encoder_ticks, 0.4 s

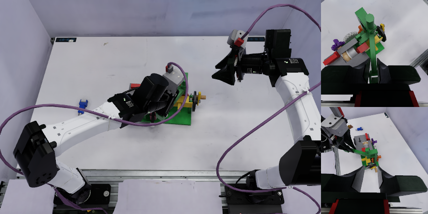R joints 0 81 78 -40 -61 -40, 343 -165 298, 33 88 -34, 94 -35 0, 38. L joints -52 86 66 -18 -8 -6, 285 -12 189, 58 -53 -62, -66 -75 1, 20. Camera -155 3 955, 48 2 -88, 0 -100 -2
2052,2975,2938,1592,1349,1588,38,1461,3024,2802,1838,1958,1980,20

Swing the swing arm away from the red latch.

2052,2975,2938,1592,1349,1588,39,1462,3034,2808,1848,1939,1978,20
